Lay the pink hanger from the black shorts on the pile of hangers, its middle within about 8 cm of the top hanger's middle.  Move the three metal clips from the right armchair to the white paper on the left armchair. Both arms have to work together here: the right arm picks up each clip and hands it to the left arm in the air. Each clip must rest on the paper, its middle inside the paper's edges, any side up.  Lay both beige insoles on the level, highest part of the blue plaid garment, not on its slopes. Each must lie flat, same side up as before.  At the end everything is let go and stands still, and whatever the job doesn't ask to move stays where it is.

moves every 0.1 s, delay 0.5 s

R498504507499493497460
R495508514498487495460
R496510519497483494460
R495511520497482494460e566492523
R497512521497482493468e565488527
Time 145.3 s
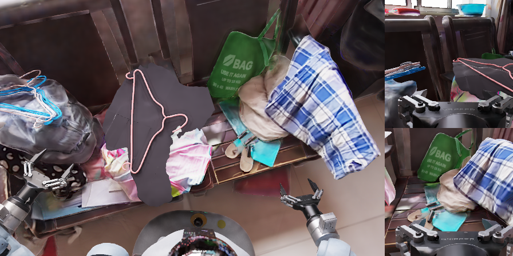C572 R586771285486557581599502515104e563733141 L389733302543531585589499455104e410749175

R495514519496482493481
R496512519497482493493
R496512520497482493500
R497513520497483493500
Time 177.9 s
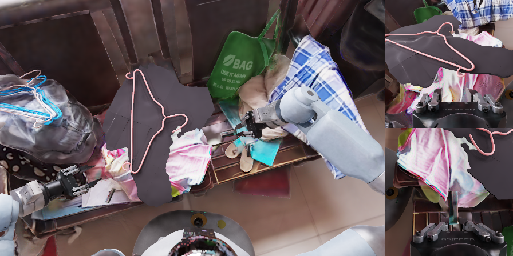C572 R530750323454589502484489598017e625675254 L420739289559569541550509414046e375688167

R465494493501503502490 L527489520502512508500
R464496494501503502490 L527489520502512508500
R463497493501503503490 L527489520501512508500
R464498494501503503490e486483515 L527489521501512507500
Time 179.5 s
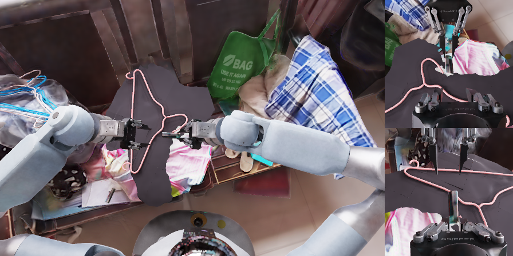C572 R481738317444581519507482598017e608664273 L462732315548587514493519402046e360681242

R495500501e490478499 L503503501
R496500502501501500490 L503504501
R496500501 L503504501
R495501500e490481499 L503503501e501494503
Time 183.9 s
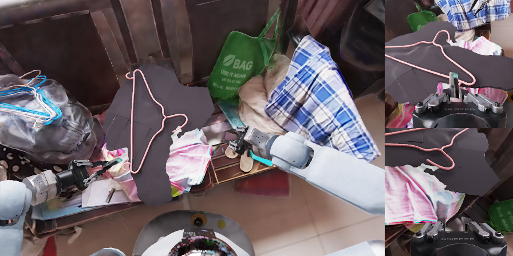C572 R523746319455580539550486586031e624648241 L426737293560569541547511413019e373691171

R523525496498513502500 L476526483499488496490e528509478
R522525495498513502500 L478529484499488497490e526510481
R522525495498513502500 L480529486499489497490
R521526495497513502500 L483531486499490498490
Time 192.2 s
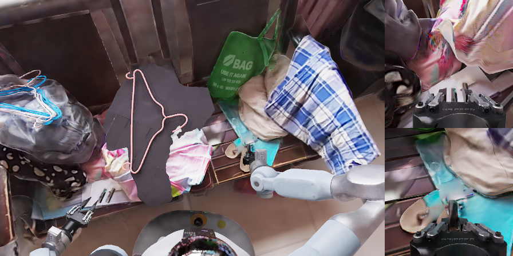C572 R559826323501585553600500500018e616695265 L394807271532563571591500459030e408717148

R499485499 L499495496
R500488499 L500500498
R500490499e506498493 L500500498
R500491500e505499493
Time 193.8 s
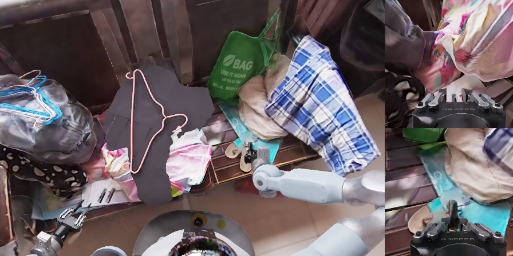C572 R558814322500585553600500500018e621689261 L392795268532563571591500459030e409708144

R499490500501493500490
R499479500503486500490
R499472500504483500490 L503487502500503500516
R497470499504482500490 L506473505500506500516
R495467500504482501490e518484464 L508456509501509500511
R494466499504482501490e517488461 L510448510501511500500
R490461501504482501490 L511444511501512501500
R486458501504481500490 L512444512501513501500
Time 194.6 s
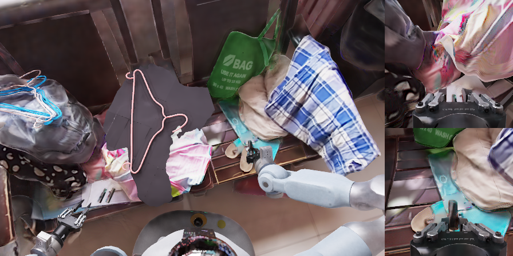C572 R558808323493583555599499513018e624685255 L392794268532563571591500459033e408707144

R481453502505482500490 L516445514502514501500
R477450501504483500490e507495473 L518447516502515502500e478495514
R473447501504483501490e505497478 L524452519501516504500e473498519
R473445503505484501490 L527454524502517505500
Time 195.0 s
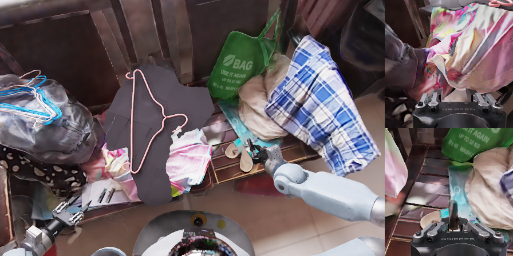C572 R555795322477580555592499540018e631678242 L396777271542562566585499447046e403701145

R476454502504487500490 L524467520502515504500
R479463501504489500490 L517479514502510504500
R480468500503489500490 L515484512502508503500
R486479501502493500490 L511489508501506502500
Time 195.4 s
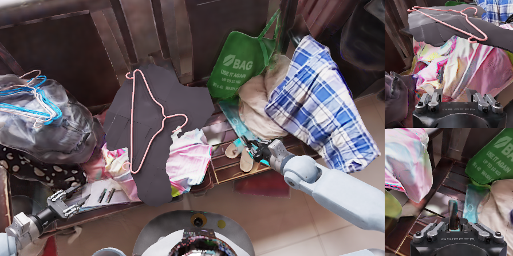C572 R548779322465578551580496560018e634674232 L403758276553561558574499433046e396696148

R484481501502493500490 L512490509501506502500
R477479498502490500490 L515488511501508503500
R476476500503490500490 L517488512501509503500
R475479500503491500490 L520488515502510504500
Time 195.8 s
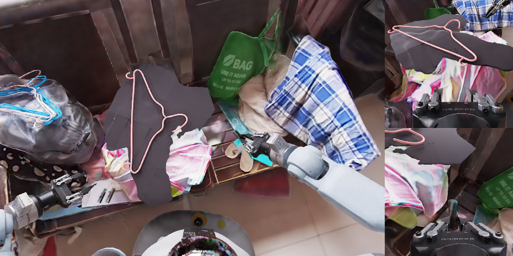C572 R538760322454575547566494574018e634671228 L412744284560564548560504420046e384695158

R473481499502490500490 L524487518502511505500
R469484498502490500490 L527487520502512506500
R469486500503491500490 L527489520502513506500
R467489498502491500490 L527490520503513506500
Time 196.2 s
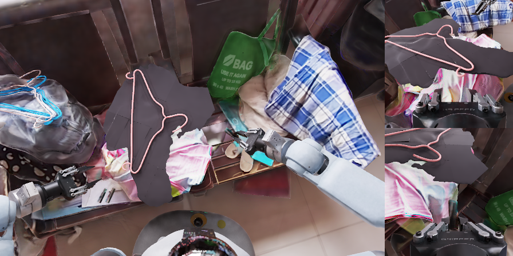C572 R529750321447574542555492583018e633667231 L418740288563565542550507414046e377694166

R466492497502491500490e485484527 L526490521503512506500
R465495497502491500490 L526490521502512506500
R467497497502492500490 L526490521502512506500
R466497498502492500490 L526492521502512505500
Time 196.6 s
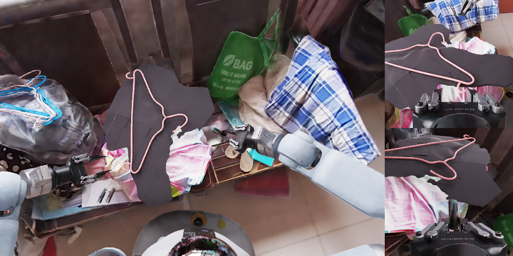C572 R517742320442572537543489589018e630663239 L429735295565569533534512407046e367692181

R465498497501492500490 L527493520502511505500
R465498498502492500490 L528497519502509504500
R467498498502493500490 L529500517502507504500
R480499499501496500490 L517502510501504502500
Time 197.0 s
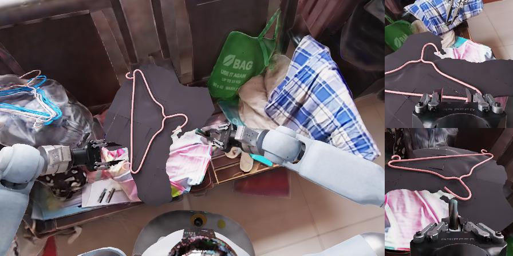C572 R503739318437571531531486594018e624657250 L441732303564574523516516403046e359688202

R482498500501496501490 L514506506500503501500
R480499500501496501490 L515508507
R479499498501495500490 L518508505500502501500
R487499500500497500490 L511506503
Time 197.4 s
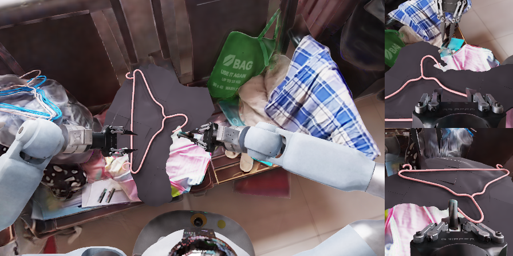C572 R489738317434571526520484597018e616654260 L453730311562577515500519402046e357684222

R490499500500498500490 L508506501
R490500500501498500490 L508506501
R490500499 L508505500
R492500501500498500490 L506504500
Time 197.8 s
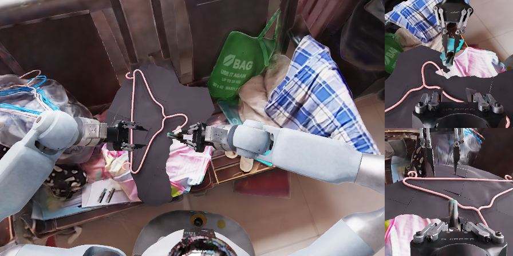C572 R481737316432570522514482597018e611653266 L460732315561578513496520402046e358682232

R493500501 L505504501
R494499501501499500490 L505503500
R494500500 L504503500
R494500499500498500490 L504503500
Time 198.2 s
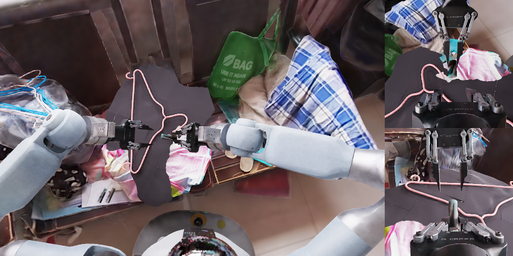C572 R476737315432570521511482598018e607653270 L464734316561578513495520402046e359681236

R494500499 L504503500
R497500502 L503502500
Re497495500
Re498495500
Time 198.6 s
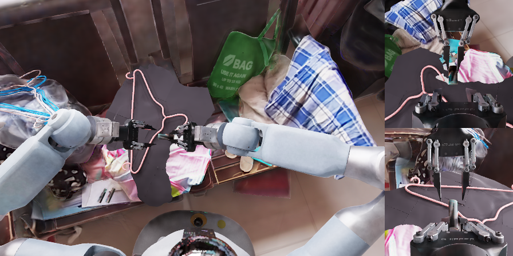C572 R474737315431570520509481598018e605652271 L466736316561578513495520402046e359681238

hold
hold
hold
hold
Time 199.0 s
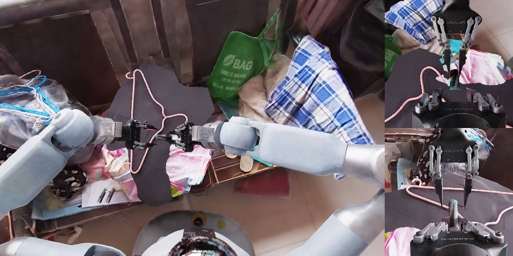C572 R472737315431570519508481598018e604652272 L467736316561578513495520402046e359680239

hold
hold
L500501500500500500464
L500501501500500500464
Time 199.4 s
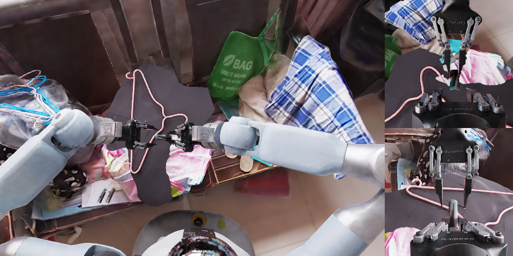C572 R472737315431570519508481598018e603651272 L467737316561578513495520402046e359680239

L500501501500500500474
L500500500500500500492
L500500500500500500492
L500500501500500500492
hold
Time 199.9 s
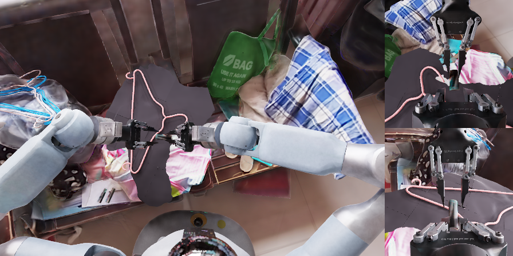C572 R472737315431570519508481598018e603651272 L467737316561578513495520402027e359680239

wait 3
R500499499500500500514
R500499499500500500514
R500500499500500500512
hold
R513494498500501500500 L492495497
R527487497499503500500 L484491494500499499490
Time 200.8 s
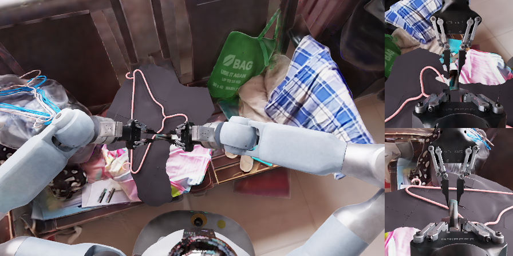C572 R472737315431570519508481598018e603651272 L467737316561579513495520402018e359680239

R529487498500503500500 L480489497500497499490
R529496499499505500500 L475492493500493498490
R533504501498507500500 L469494488500490496490
R535506503498508500500 L468497484499489495490
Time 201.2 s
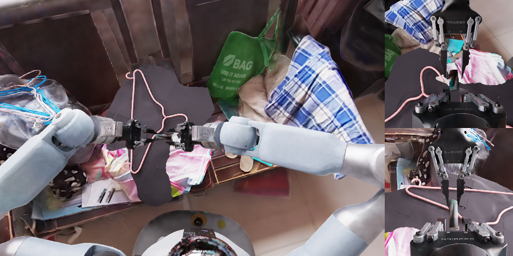C572 R473736315431570519508481598031e604651271 L467737316561579512494519402018e359681238

R534506503498508499500 L470499483499488495490
R534507503498509499500 L470502482499487495490
R534508503498509500500 L469503481499487494490
R534510502498509500500 L470505480499487494490
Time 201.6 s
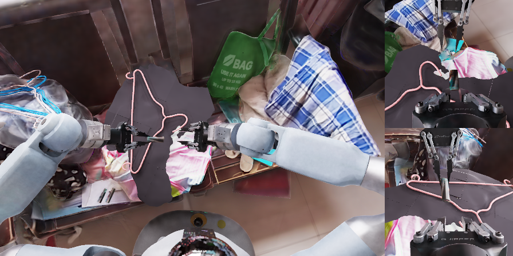C572 R485733315432570523514482597031e613651262 L459734313562577515500518402018e358682229

R534512502498510500500 L469505480498487494490
R533514501498511500500 L470505479498487494490
R532517500497512500540 L469505480498486495490
R530518499497513500540 L470506480498486495490
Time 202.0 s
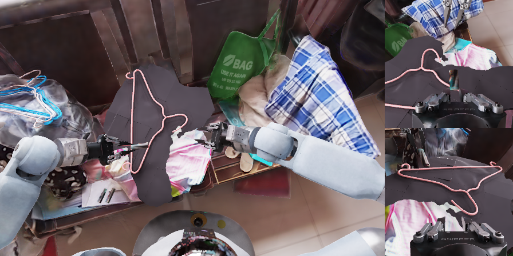C572 R499735317435571529526485595031e622654251 L446734306564573524518517403018e359687206

R529521498496513500532 L471507481498487495490
R527523496496513500514 L470510481498487495490
R526525496496514500505 L470512481499487495490
R524527494496514500500 L470514481499487495490
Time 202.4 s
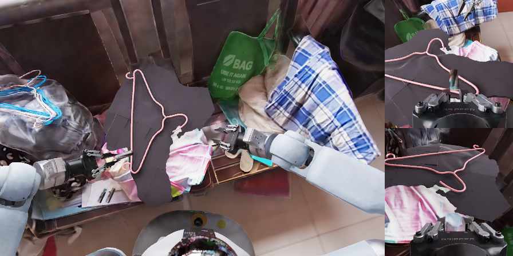C572 R511739318439571535539488591031e628659242 L436736299565569533534513407018e364690186

R523528494496515500500 L471517482498487496490
R522529493496515500500 L471519483498487497490e528508474
R521529493496514500500e501505497 L472521484499488497490e527509477
R521529494496514500500e501504499 L474521486499488497490
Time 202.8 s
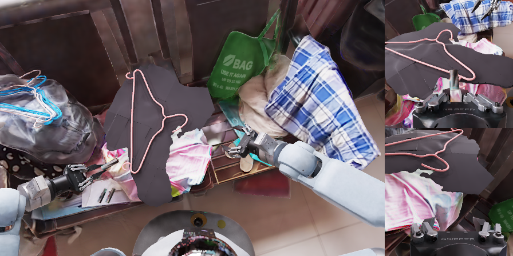C572 R524747319447573544556491582073e632664233 L424738292563565543550508414018e374692168

R522529494496515500500 L475524487499488498490
R521529493496515501500 L477526487499489498490
R519531492495516500500 L479528487499490498490
R518532491495517500500 L479529488500491499490
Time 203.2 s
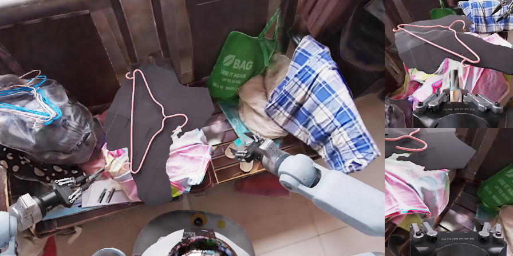C572 R535759318459575552575495566074e634669229 L411746284558562553566503425018e387694155

R513533490496516500500 L481530489500491500490
R513534489495517500500 L482531490499491500490
R510535488495518500500 L483531491499491499490
R509534489496518500500e492523527 L483531491499491499490e515516495
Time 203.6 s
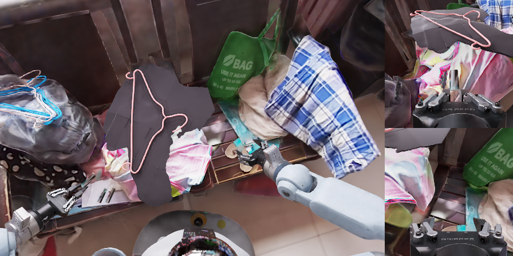C572 R543769317470577556586497551074e634671229 L403754279552562559575500434018e394696150

R506536487495517500500e490528526 L484532490500492500490e515518496
R505536488495518500500 L485531492500492500490
R503535490496516500500 L487533493499493499490
R504536492496515500500 L489534494500494500490
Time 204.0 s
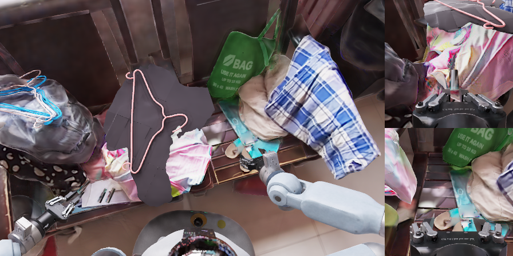C572 R550782313484581557596500527074e632674237 L396767275545562564582500443018e399698147

R505537495497512499500 L491536496500494500490
R504536499498510499500e489531511 L494536497500495499490
R505537501498508500500e491531505 L497535500500496499490
R505537503498506500500 L499536501500497499490
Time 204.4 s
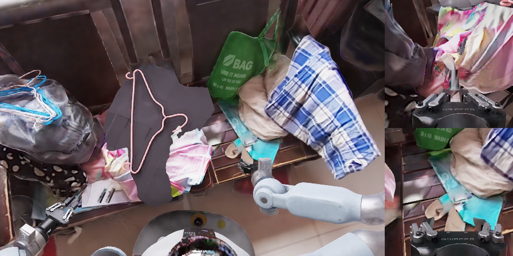C572 R553797309501584554600501497074e627685250 L389781272537563568588500452018e403705146

R504529504499503500500 L502536503
R503521505 L503536504e505526510
R503511504 L504533505e505524510
R501504502 L504527506
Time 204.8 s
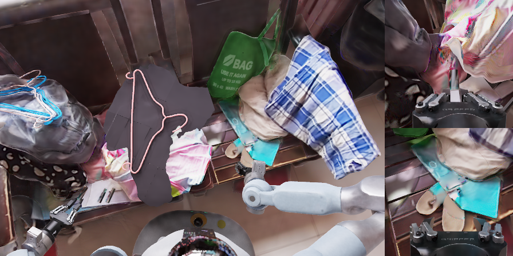C572 R554811307509586549598500481074e621696258 L386795271533563570590500457018e404711148

L503523503
L502513501
L501510501
L501511501
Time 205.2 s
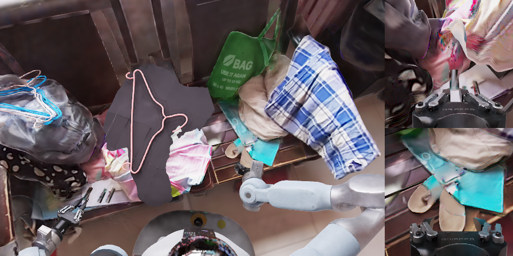C572 R556821308511587548597500477074e619702260 L386809273533563571591500458018e404719151

L502512502
L501510501
L501507501
L501506501
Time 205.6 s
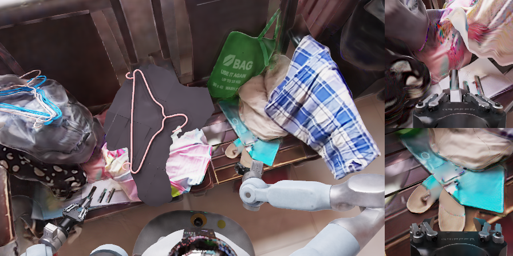C572 R556822308511587548597500477074e618702260 L387816274533563571591500458018e405724154

L501505501
L501505501
L501505501
L501505501
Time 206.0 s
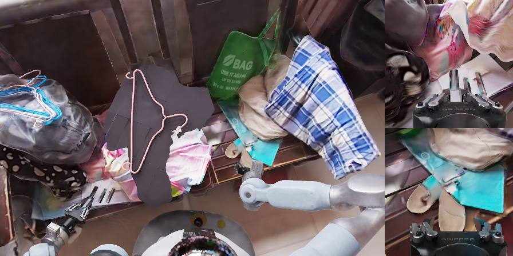C572 R556822308511587548597500477074e618702260 L388820274532563571591500459018e405727156

L501504501
L500502501
hold
hold
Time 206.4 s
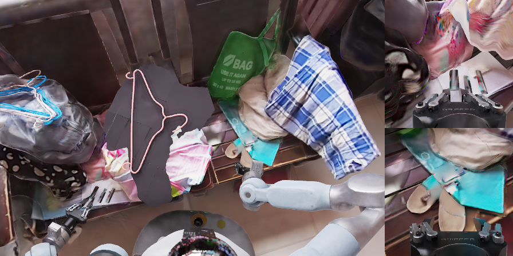C572 R556822308511587548597500477074e618703260 L388822275532563571591500459018e405728156

hold
R500502501 L501500500500500500514
R500503502500499500500 L501500500500500500513
R500504503 L500500500500499500511
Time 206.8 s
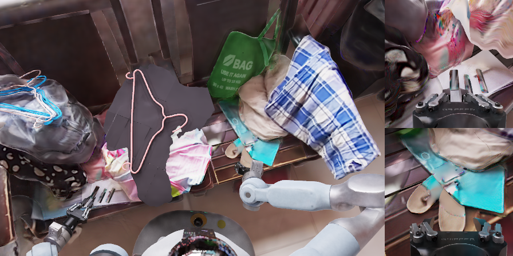C572 R556822308511587548597500477074e618703260 L388824275532563571591499459018e405729157

R501504502500498499500
R501505501
R501506500
R501506501500499500500
R501505501
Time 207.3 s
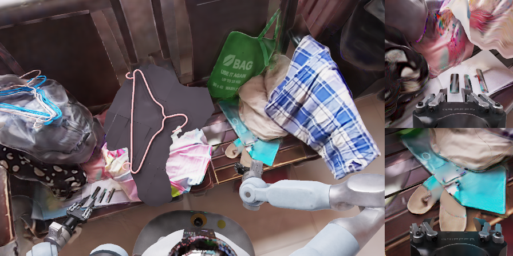C572 R555823309511587548597501477074e618703260 L388824275532563571591500459029e405729157

R502505501
R501505501
R501505501499499500500
R501504500
